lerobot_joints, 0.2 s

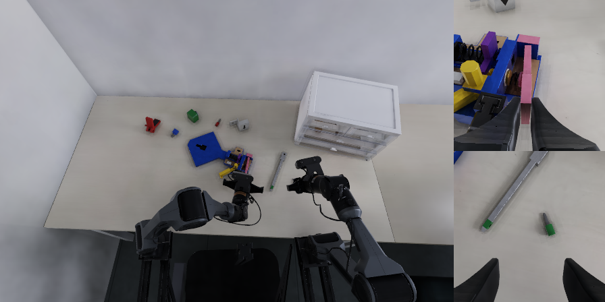R joints 2 58 -35 4 49 -6, 210 -250 163, 37 9 -93, 23 -97 -1, 52. L joints -77 124 -54 -79 -52 29, 276 -44 51, 85 -16 -50, -18 -98 0, 8. Camera -93 13 992, 46 2 -89, 3 -100 -1
{"right_j1.pos": 2.2, "right_j2.pos": 58.2, "right_j3.pos": -35.4, "right_j4.pos": 3.9, "right_j5.pos": 49.4, "right_j6.pos": -5.7, "right_grip.pos": 53, "left_j1.pos": -77.4, "left_j2.pos": 123.7, "left_j3.pos": -54.1, "left_j4.pos": -79.3, "left_j5.pos": -51.6, "left_j6.pos": 28.8, "left_grip.pos": 8}

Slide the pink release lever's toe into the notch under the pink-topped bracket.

{"right_j1.pos": 2.2, "right_j2.pos": 58.2, "right_j3.pos": -35.4, "right_j4.pos": 3.9, "right_j5.pos": 49.4, "right_j6.pos": -5.7, "right_grip.pos": 54, "left_j1.pos": -77.4, "left_j2.pos": 123.7, "left_j3.pos": -54.1, "left_j4.pos": -79.3, "left_j5.pos": -51.6, "left_j6.pos": 28.8, "left_grip.pos": 21}
